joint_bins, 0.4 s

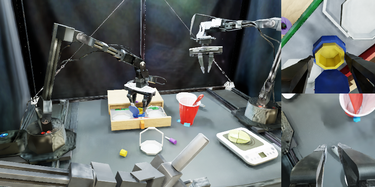R joints -55 -5 13 26 103 -114, 153 -248 226, -51 13 -85, 45 88 -13, 15. L joints 21 18 9 1 60 -23, 146 81 61, 3 -3 -100, -74 -67 0, 45. Camera -745 287 525, 90 -21 -39, -23 -97 1

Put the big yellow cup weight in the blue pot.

128 128 128 128 128 128 62 128 128 128 128 128 128 135
